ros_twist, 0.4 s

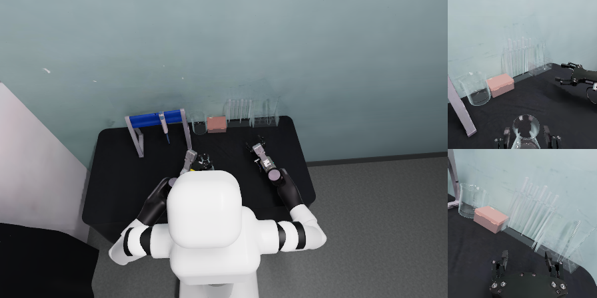R 590 -217 116, 94 33 -9, 34 -86 37, 69. L 474 50 127, 78 -51 -37, -55 -84 0, 63. Camera -200 -19 1278, 54 -2 -84, -4 -100 0

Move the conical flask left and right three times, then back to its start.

right_twist: {linear: {x: 0.000, y: 0.000, z: 0.000}, angular: {x: 0.00, y: 0.00, z: 0.00}}
right_gripper: {position: 0.069}
left_twist: {linear: {x: -0.087, y: 0.056, z: 0.081}, angular: {x: -0.01, y: -0.01, z: 0.00}}
left_gripper: {position: 0.069}
